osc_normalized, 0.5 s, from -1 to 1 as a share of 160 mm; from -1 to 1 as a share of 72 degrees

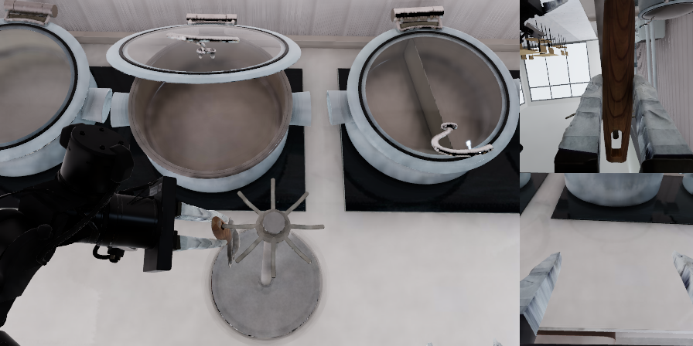R 128 -329 142, 99 1 -15, 1 -100 3, 101. L 258 50 364, 7 -84 -53, 99 2 10, 24. Camera 109 -8 945, 37 1 -93, 3 -100 0

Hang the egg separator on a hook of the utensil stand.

[0.000, 0.000, 0.000, 0.000, 0.000, 0.000, -1.00, 0.001, -0.092, -0.023, -0.001, -0.002, 0.000, 1.00]
